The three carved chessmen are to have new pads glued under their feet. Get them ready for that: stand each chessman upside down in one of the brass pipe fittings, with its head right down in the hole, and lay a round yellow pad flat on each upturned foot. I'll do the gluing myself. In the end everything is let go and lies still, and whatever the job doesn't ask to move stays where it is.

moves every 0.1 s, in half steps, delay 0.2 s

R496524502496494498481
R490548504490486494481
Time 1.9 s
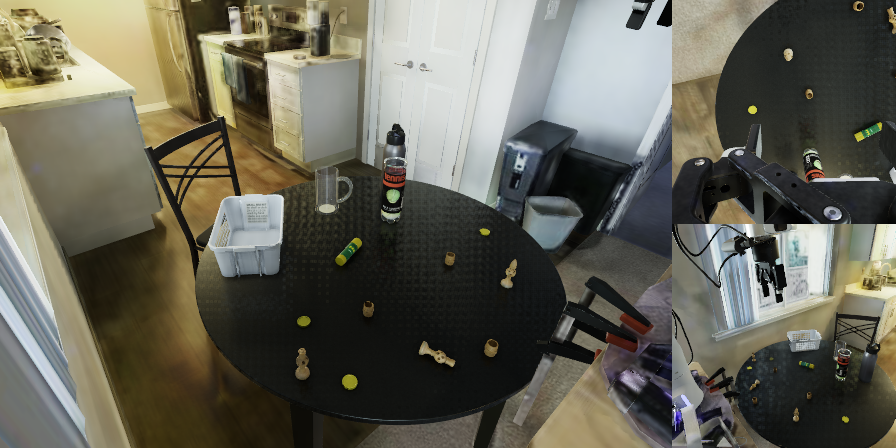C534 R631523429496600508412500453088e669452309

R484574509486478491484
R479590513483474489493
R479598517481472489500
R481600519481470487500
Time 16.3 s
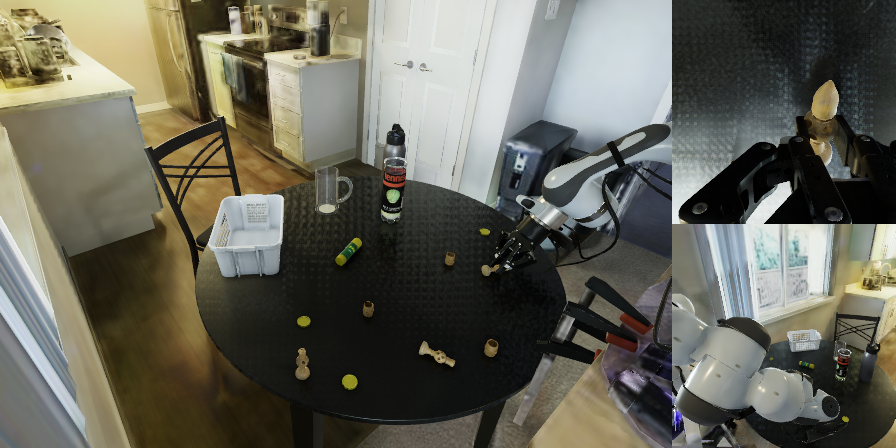C534 R615679461446583485527500404025e692538407

R500498500498500500540
R500498500498500500535
R498470498500500498526
R498440500500500498518e500436508
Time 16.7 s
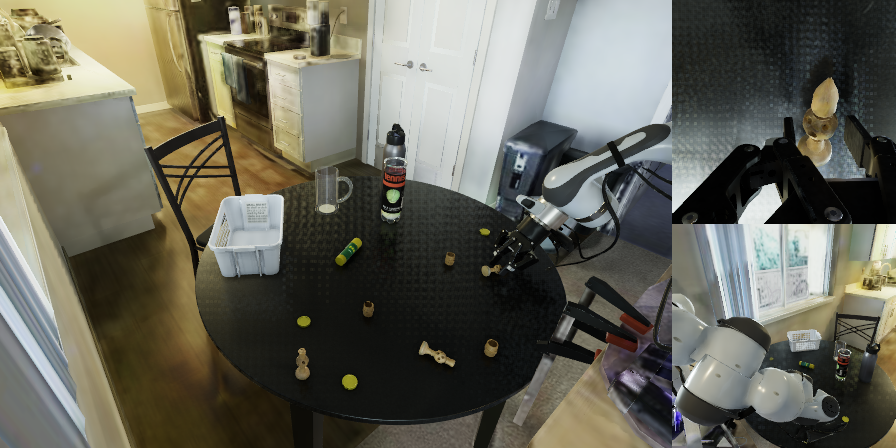C534 R615679461446583485526500404047e692537407

R496432498503502482509e469400527
R494434500509500468500
R490454498512500453500
R488474495516498445500
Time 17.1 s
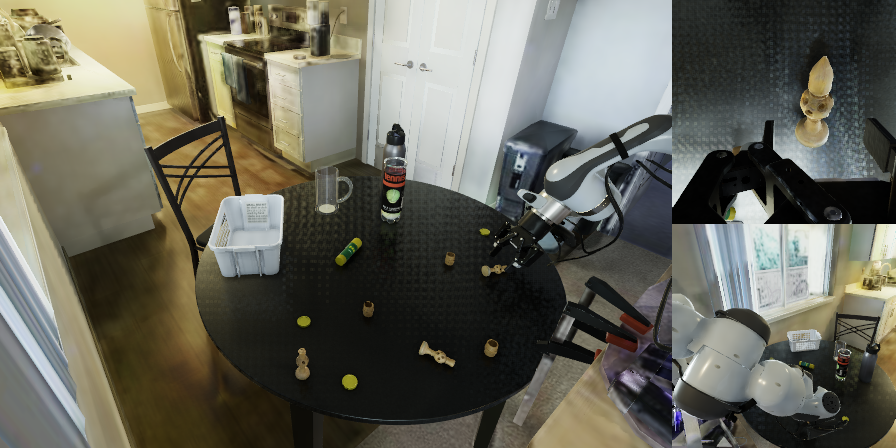C534 R615675461446583485526500403069e692533408

R488486499518498443500
R490488502518496445500
R492488506518496449500
R494488506518498451500
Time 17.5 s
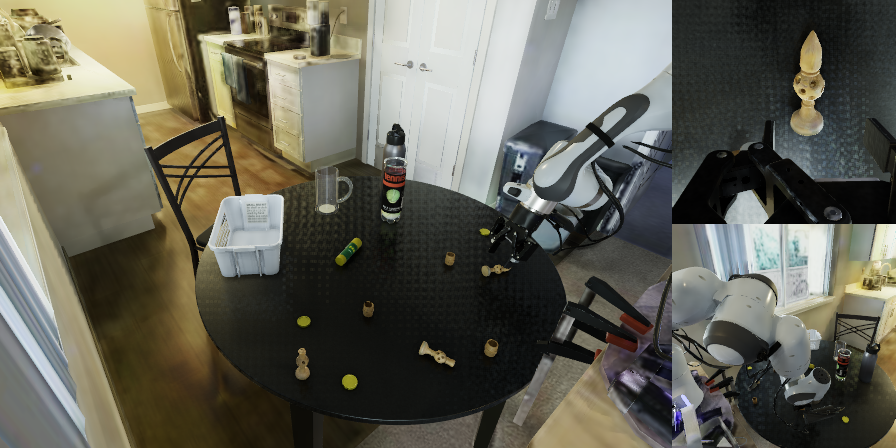C534 R614670459469594489526497403069e672515416

R494492506518498455500
R492494502518498457500
R488496501518498457500
R486500499518498457500
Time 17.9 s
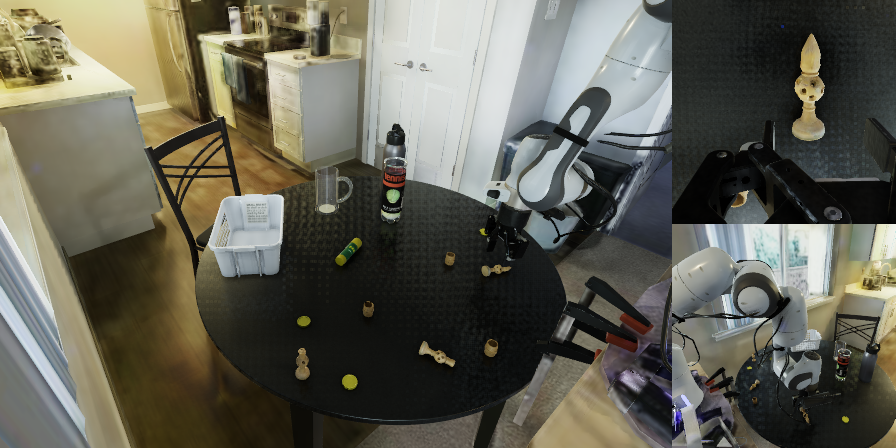C534 R613669460494600495526497404069e644506418

R484502497516498457500
R484504495516498455500
R488506495516500451500
R488508497516500449500
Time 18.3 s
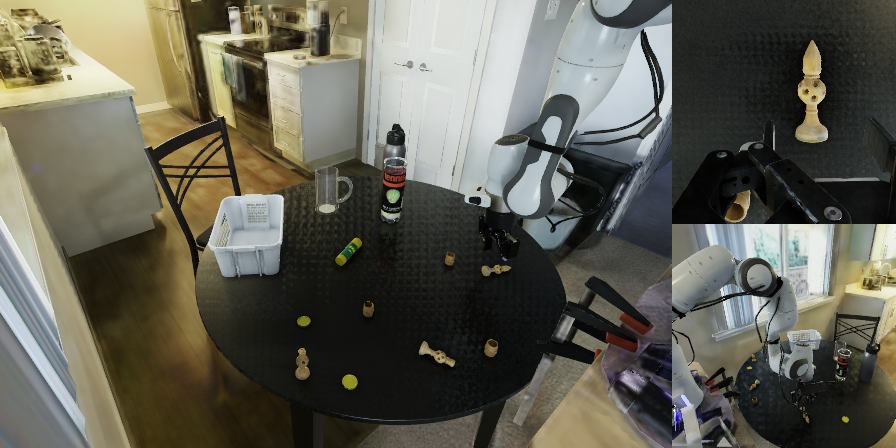C534 R612668460517599503527499404069e618504412

R488520501516498449500
R486532505516498449500
R492552508514496457500
R494566510513496467500
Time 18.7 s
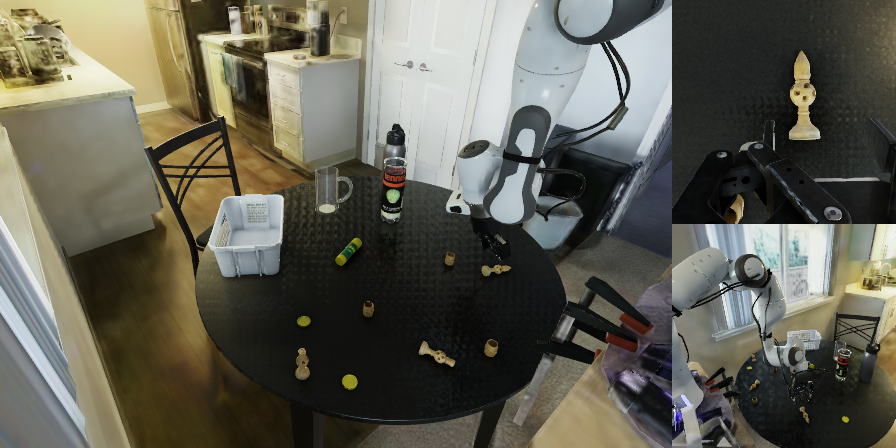C534 R611665458538592509526499403069e600504402

R501574512509496476500
R505564514505498484500
R505558514504498492500
R503550514504498496500
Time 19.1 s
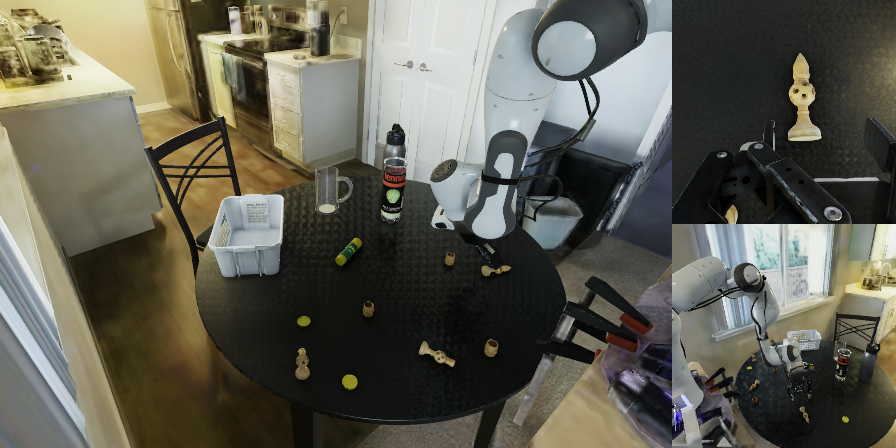C534 R609669457554583514526499403069e589513394

R500548510
R498548506
R498546502
R498546502
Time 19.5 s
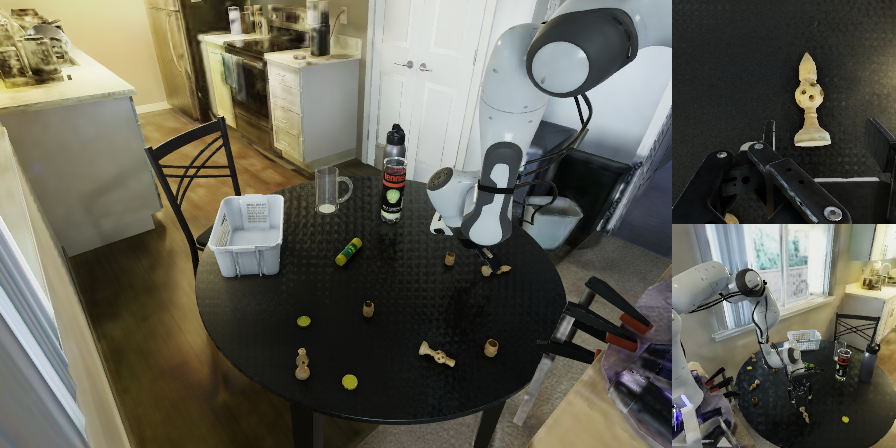C534 R610672459556582515526499403069e588518394

R498548500
R498544500
R498542500
R498538500
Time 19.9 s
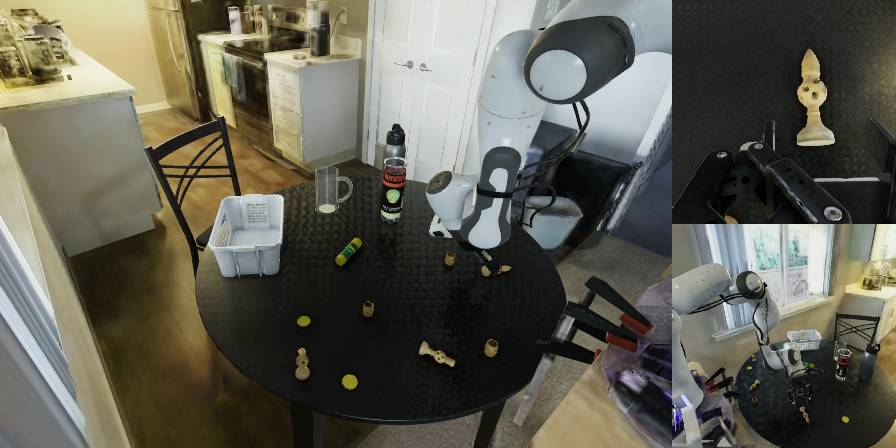C534 R610674459556581515526500404069e588520394

R498534500
R498532500
R498532498
R500530498
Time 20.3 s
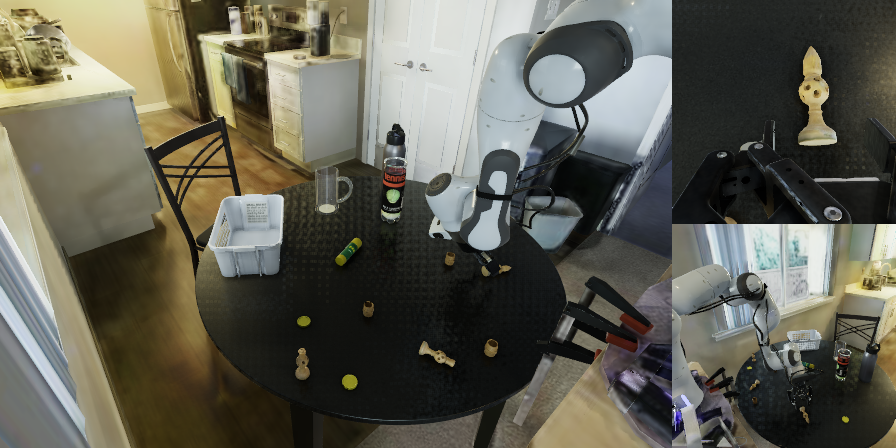C534 R609675459556581515526500404069e588521395

R500522498
R498514498
R496504498
R496498498
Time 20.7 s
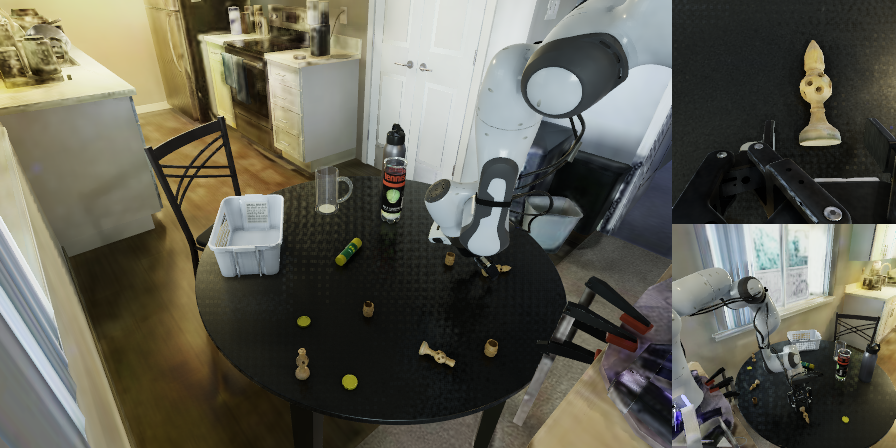C534 R610679459557581516527500404069e588524395

R498494498
R500494498
R502494498
R502494498
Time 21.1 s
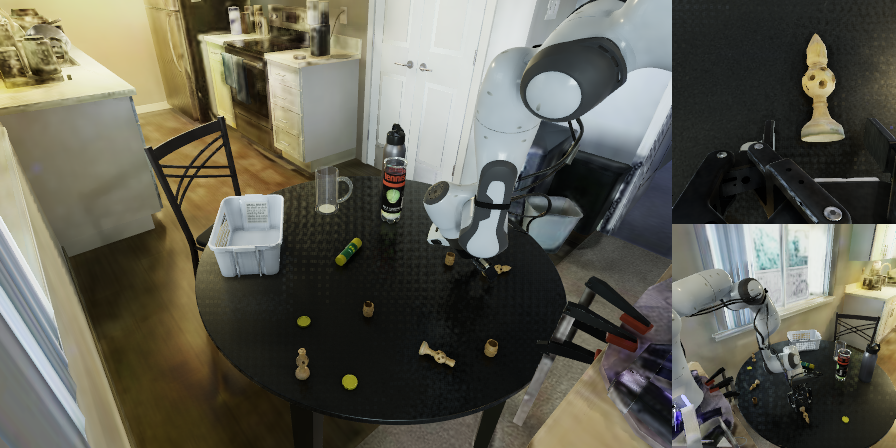C534 R609680459557581516527500404069e588525395

R500494498
R500494498
R500494498
R500494498
R500494498
R502496498
R502496496
R502498496
R502498496
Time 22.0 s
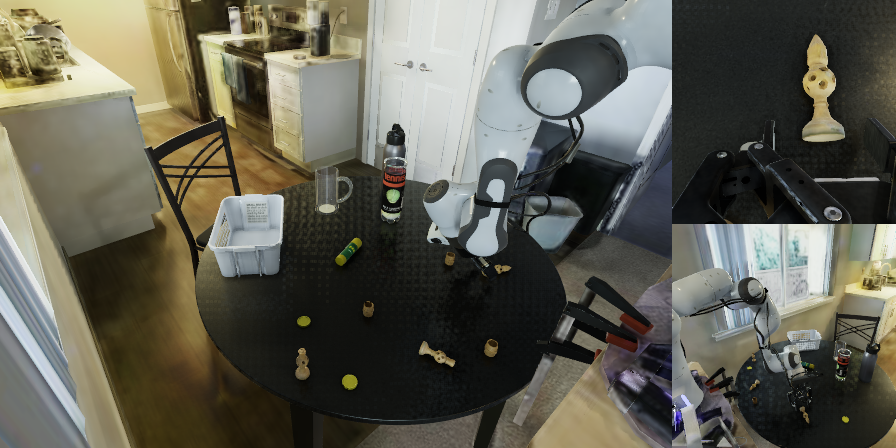C534 R609679459557581516527500404069e588525395

hold
R500500500500500500460
R500500500500500500460
R500500500500500500460
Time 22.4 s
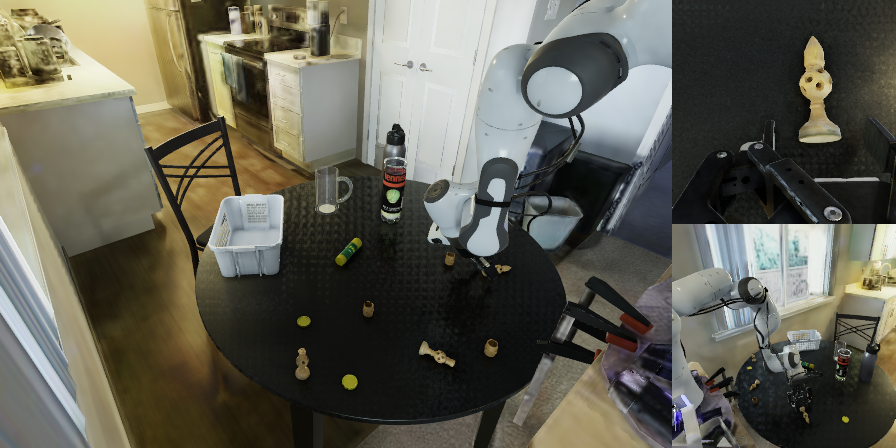C534 R609679459557581515527500404069e588524395

R500500500500500500460
R500500500500500500460
R500500502500500500462
R500500500500500500471
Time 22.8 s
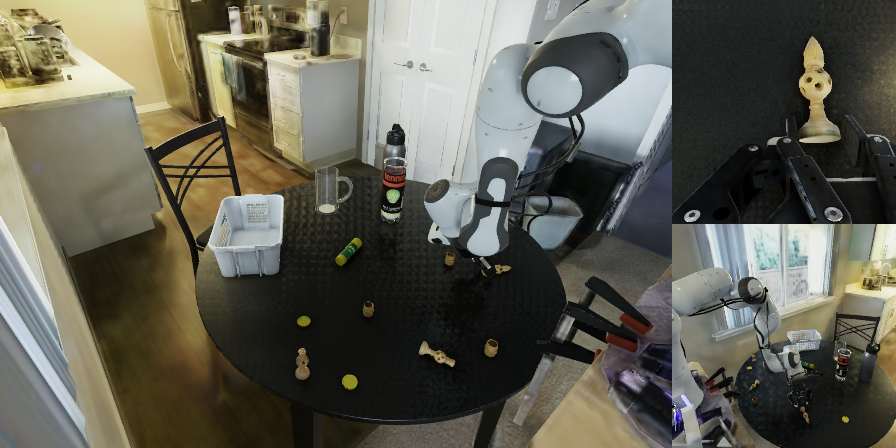C534 R609679459557581515527500404034e588524395

R500500500500500500471
R500468500500498500471
R498436498
R493416480497488512490
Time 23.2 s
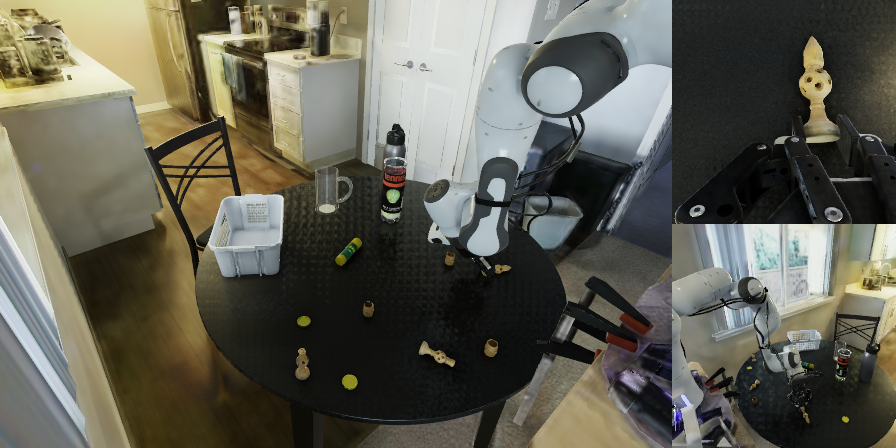C534 R609679459557581515527500404030e588523395

R486408461491478524490
R483422441487470533490
R489436426484466537490
R491450422482464539490
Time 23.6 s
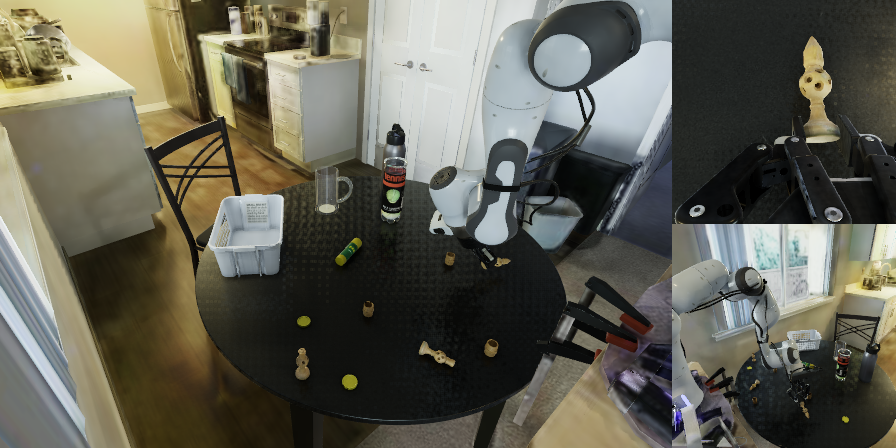C534 R607670457550585517532500405030e589514395

R491458424480464539490
R489462428478464539490
R485464433476464539490
R481464435476464539490
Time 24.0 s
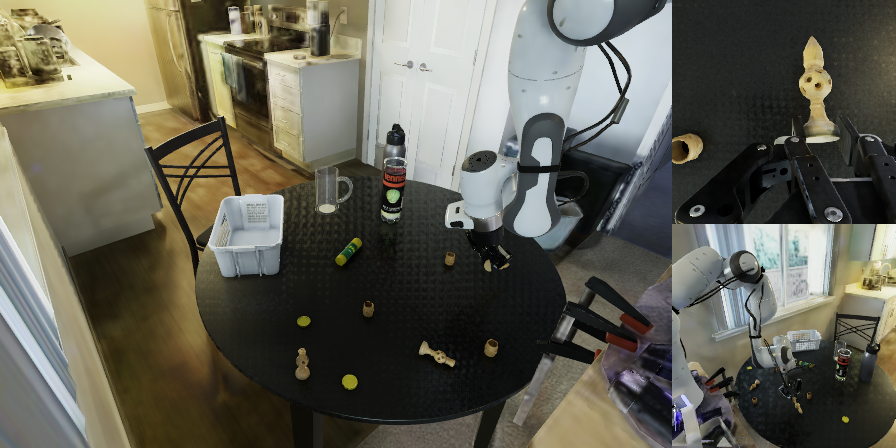C534 R604665447533593517546499411030e592502395

R479464437474464537490
R479464441474464535490
R479464443474464535490
R482466449475466533490
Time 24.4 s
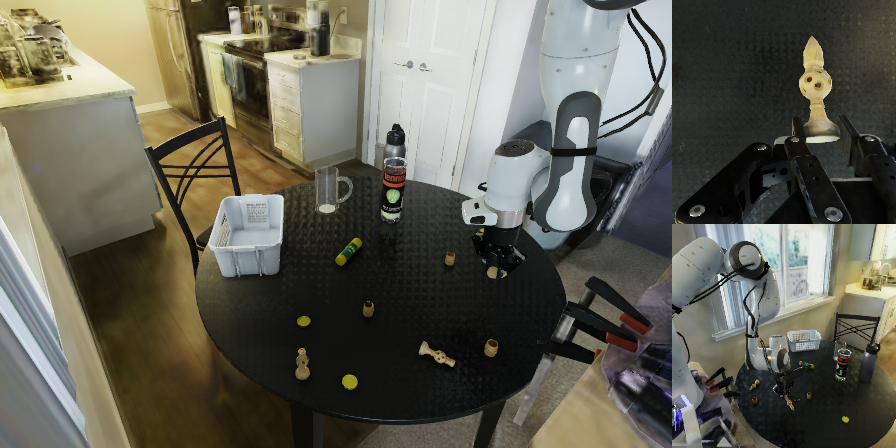C534 R602661435512599506563497422030e607494402

R488470448475468529490
R490474446475470525490
R488478444473470523490
R485478439471468523490
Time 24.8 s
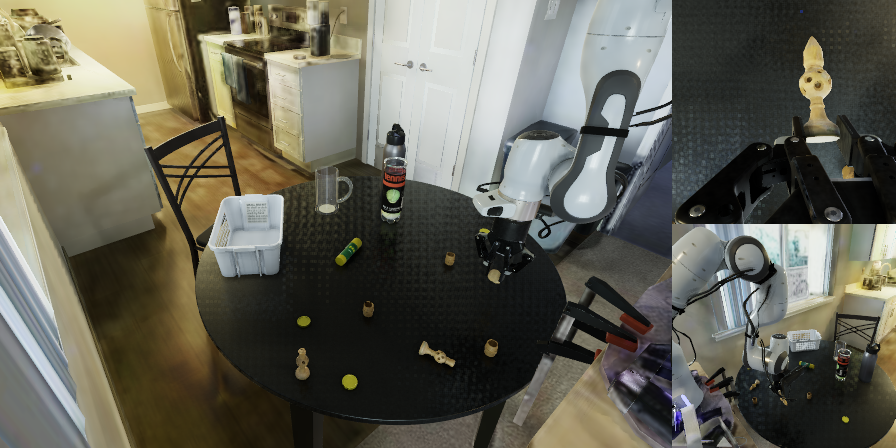C534 R598656426495600493575499434030e630490410

R481482435467466523490
R477486429463466526490
R471492423461468526490
R465494421457468526490
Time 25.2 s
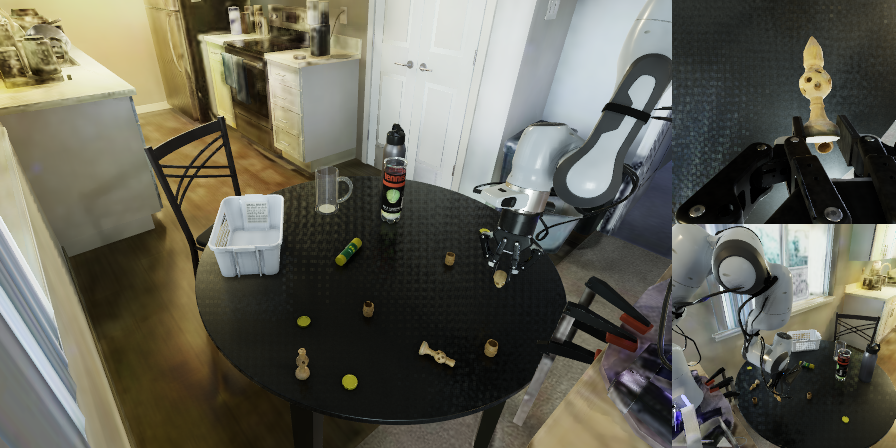C534 R597650418489597478585498448030e654489413

R460496418455468526490
R456494420453468524490
R453494424453470522490
R453494426453470520490
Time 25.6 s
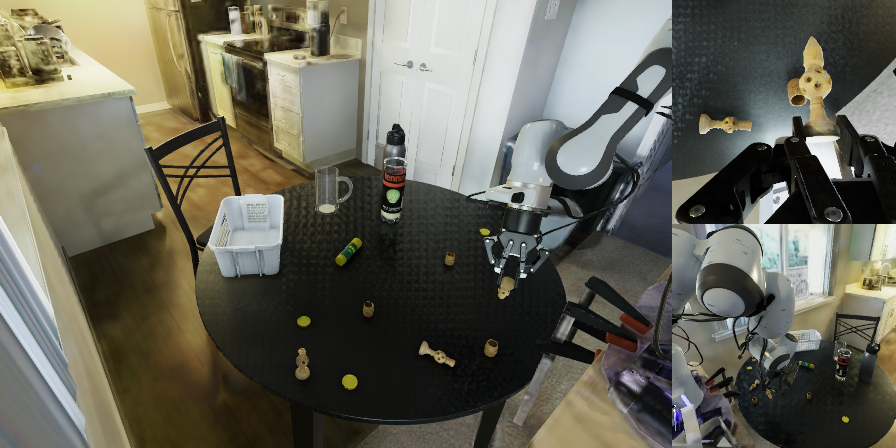C534 R596646407487590457594497465030e669495412

R453494430453472520490
R458500448463480516490
R460512452465484514490
R464520454466486511490
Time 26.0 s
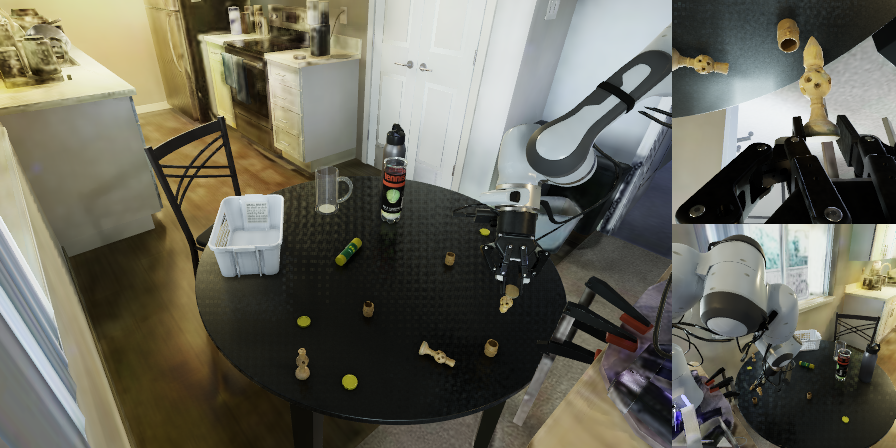C534 R594643397492579439598496482030e673502414

R466524457470486511490
R467532467476492509490
R467536475482496507490
R471538483486498505490
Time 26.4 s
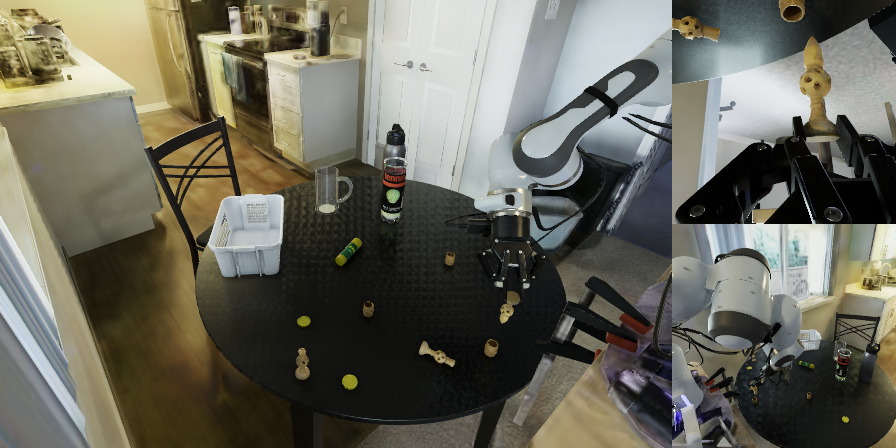C534 R592643392495571429600498490030e673508415

R477538485488500505490
R483536485490500504490
R485538485490500502490
R487540485490500502490
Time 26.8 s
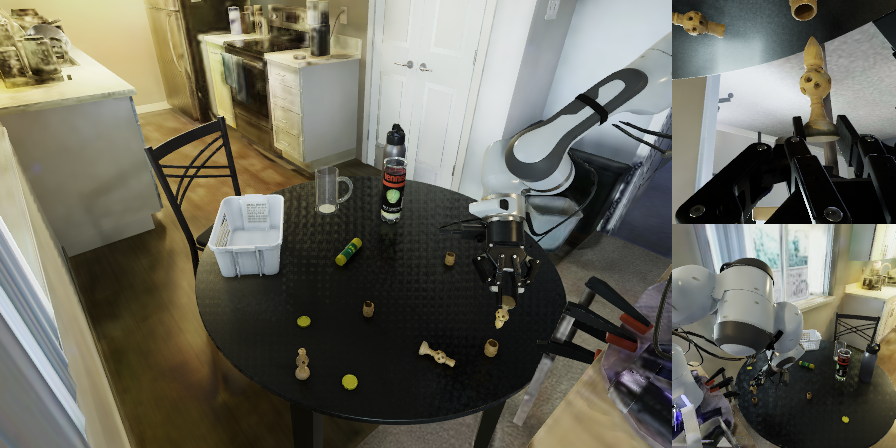C534 R590645392495569427600499492030e672512416

R487538485492500502490
R485534485492500502490
R485528485492500502490
R485526485492500502490
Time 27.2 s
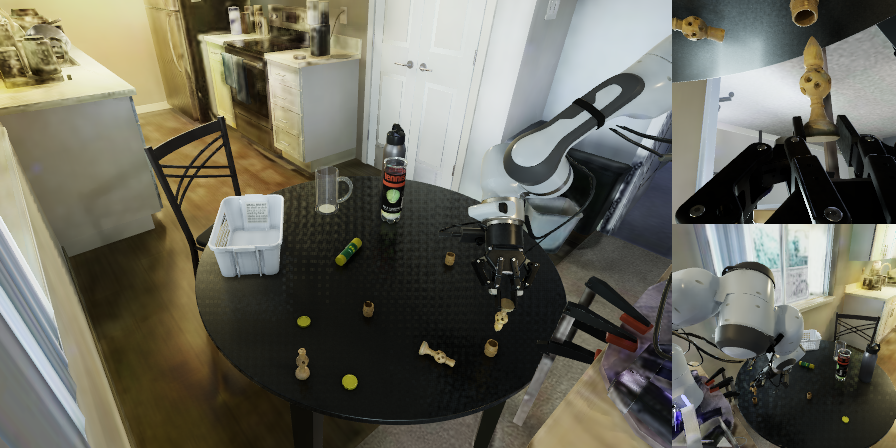C534 R590647392494568427600499491030e672514417

R487526485492500502490
R487526485492498502490
R487522487494500502490
R488516491
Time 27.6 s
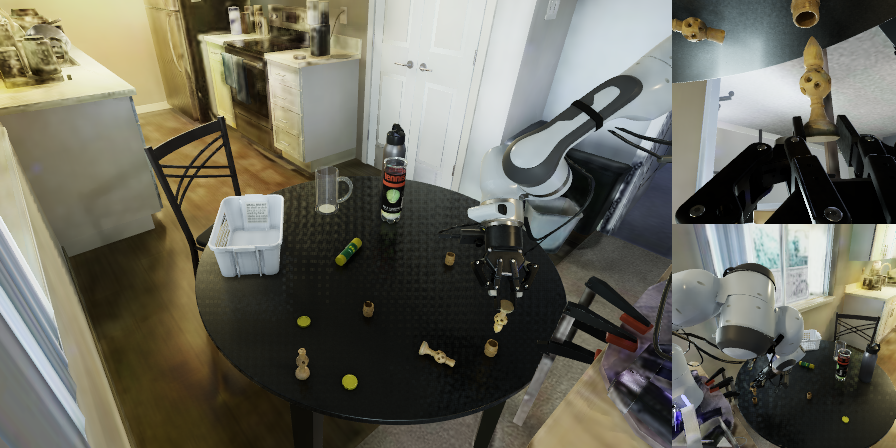C534 R590648391494568427600499491030e671515417

R492508496
hold
R500498504
R502496504
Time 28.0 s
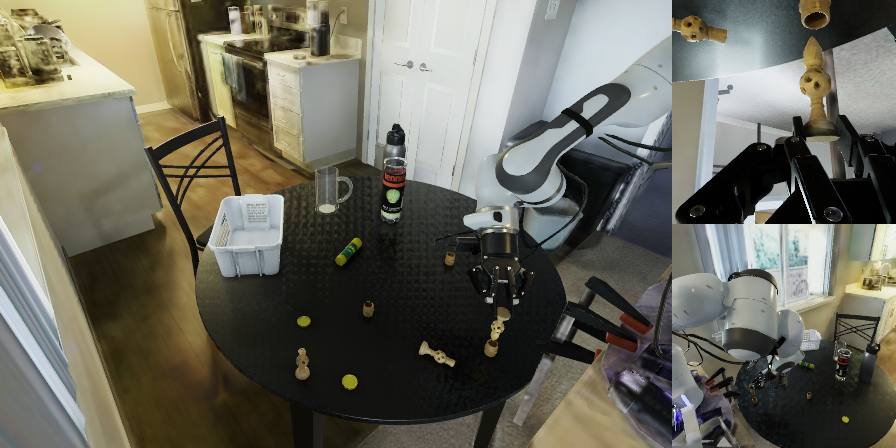C534 R589651389495565424600499492030e668518418

R502496502
R502496500
R502496500
R504496500
R504496498
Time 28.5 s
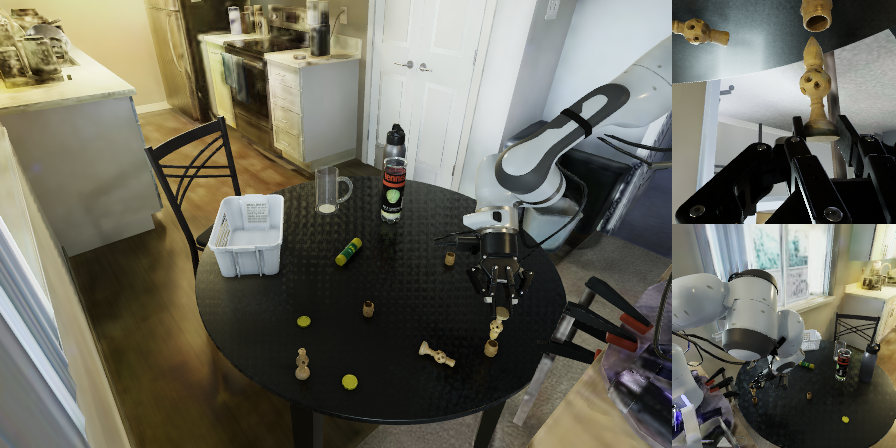C534 R588651390494565425600500492030e668518418

R504496498
R504496498
R504496498
R506500500
R506502500500498498490
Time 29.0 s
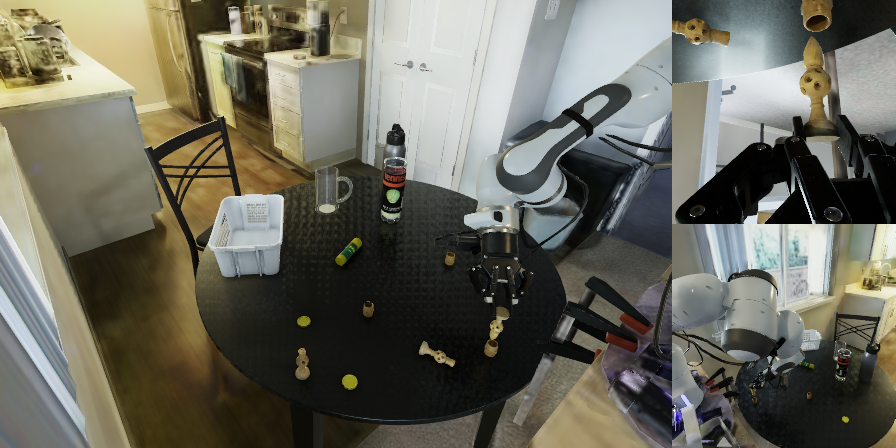C534 R588651390493565425600500491030e669518418

R506506502
R506510500
R506514502
R504518502
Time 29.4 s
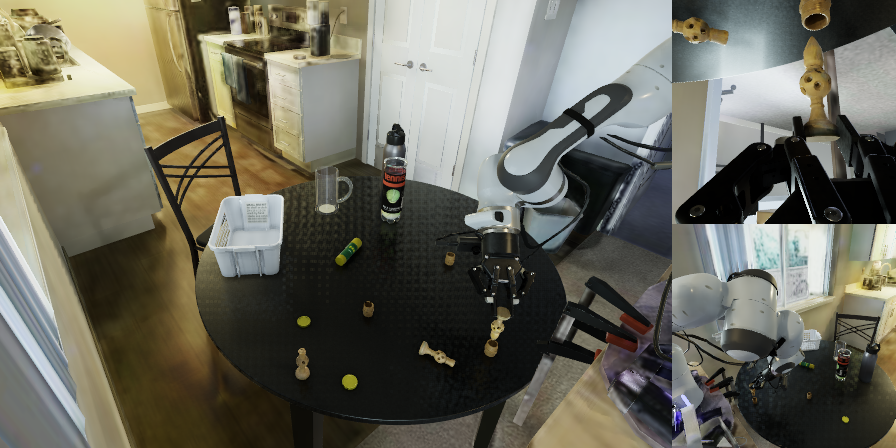C534 R589651389493565425600500491030e669518418

R502522502
R498524502
R496524502
R494526502
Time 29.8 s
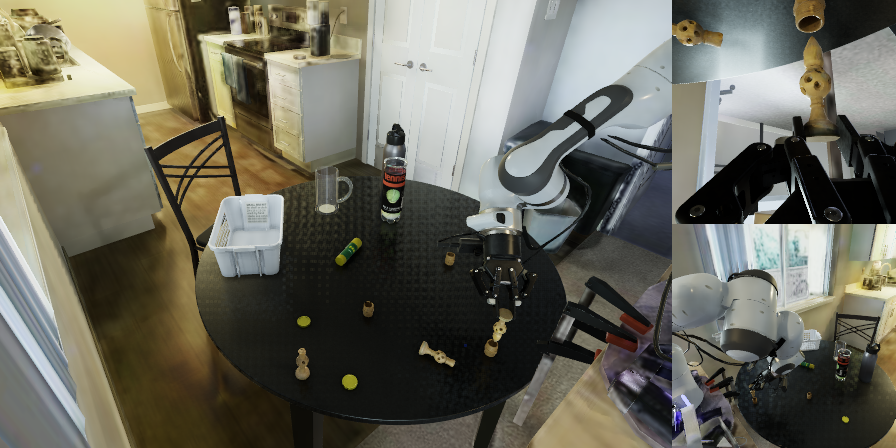C534 R590652389493565424600500491030e669518418

R492528502
R490530502
R488530503
R488532503
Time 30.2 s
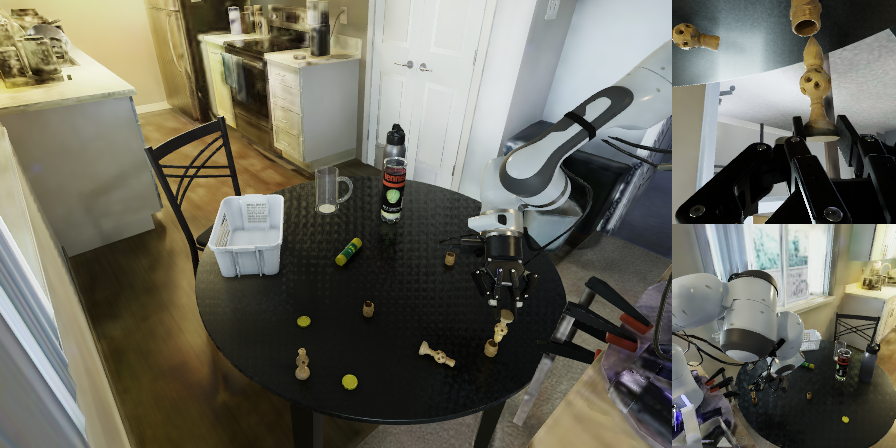C534 R591652389493565425600500491030e669518418

R488532503
R488532503
R490532502
R490532502
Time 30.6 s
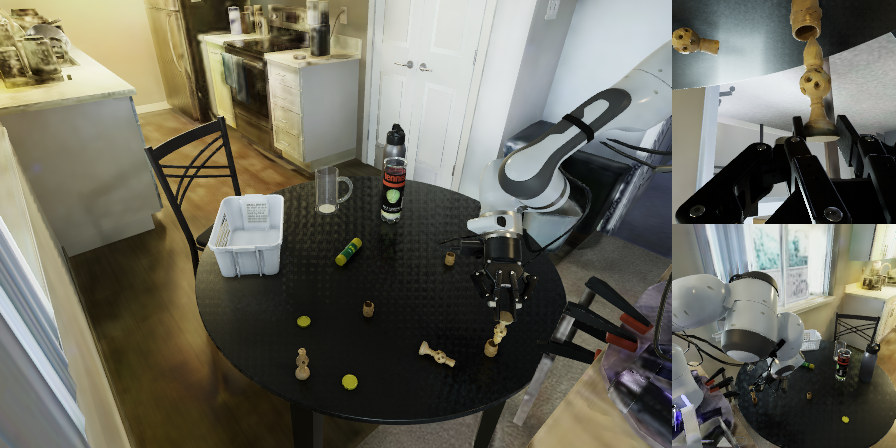C534 R591654389493565425600499491030e669519418

R490532502
R490534502
R488534503
R488534503
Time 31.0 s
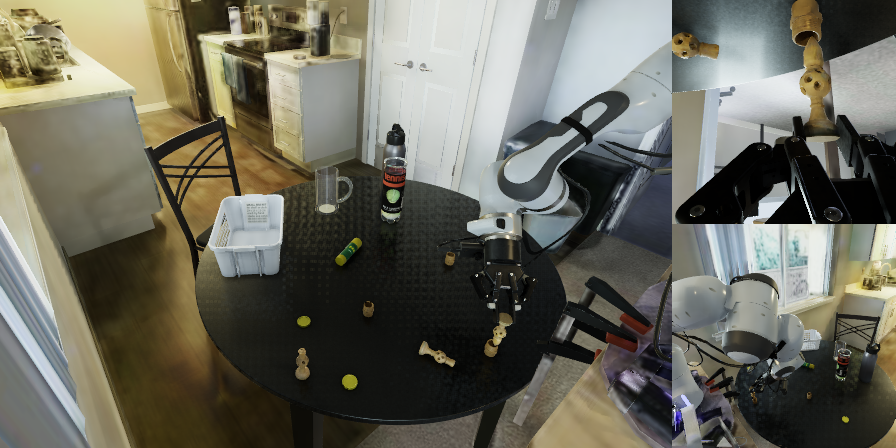C534 R591655389493565424600500491030e668520418

R490532500
R490532500
R492532500
R492532500
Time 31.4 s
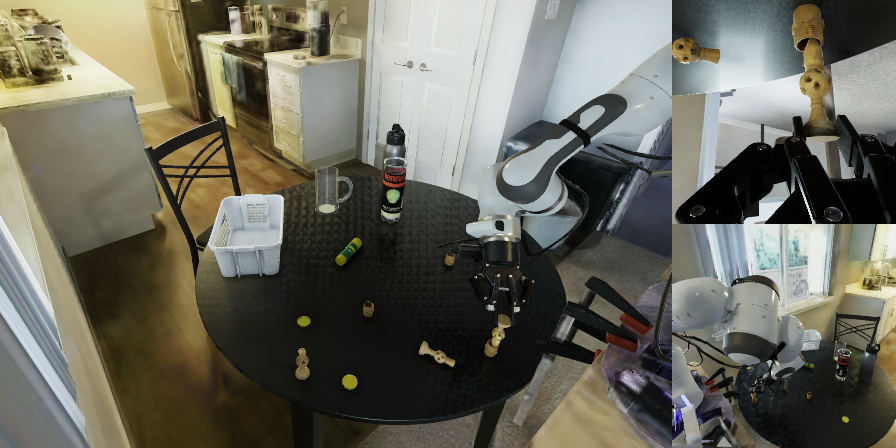C534 R590657389493565424600500490030e668521419

R492530500
R492530500
R492528502
R492528502
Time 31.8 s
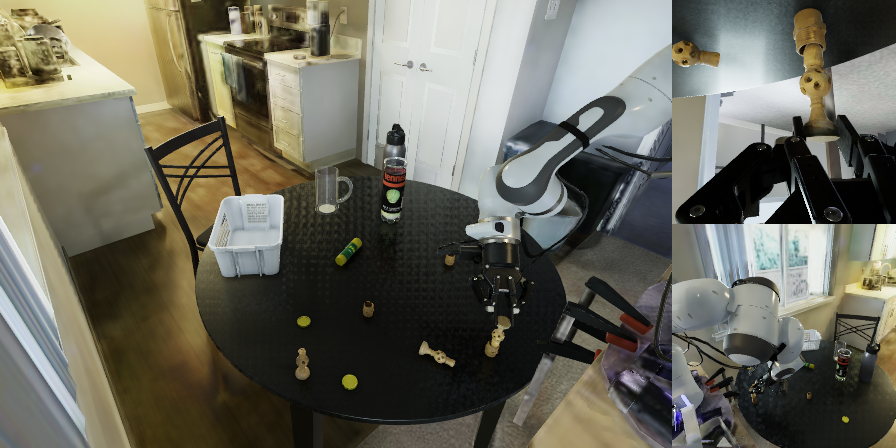C534 R590657389493565424600500490030e667522419

R492526500
R492526500e478518505
R492524500e478518505
R492524500
R492520500
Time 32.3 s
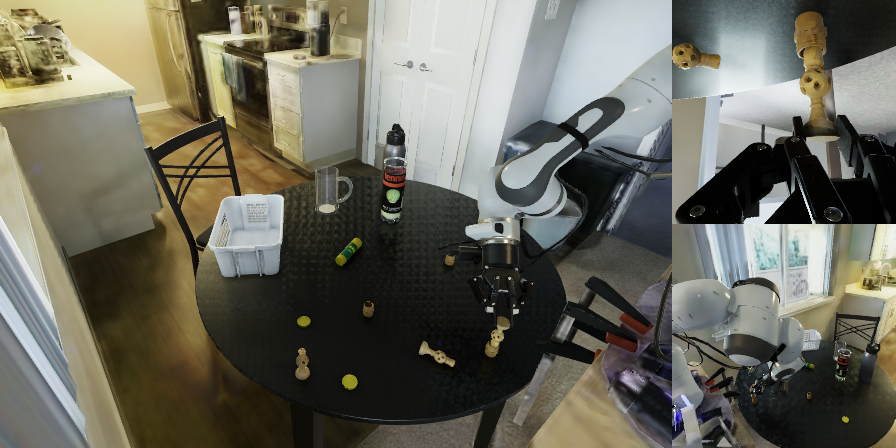C534 R590658390493565425600500490030e667522419

R492514500
R496508500
hold
hold
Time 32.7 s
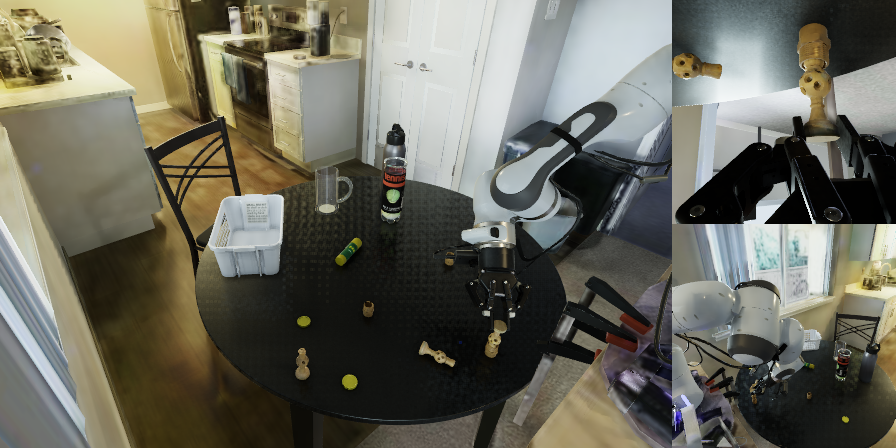C534 R589661390494566425600499492030e664524419

R504496500
R504494500
R504494500
R504494500
R504494500
R504494500
R504494500
R504494500500500498540
R502494498500500498539
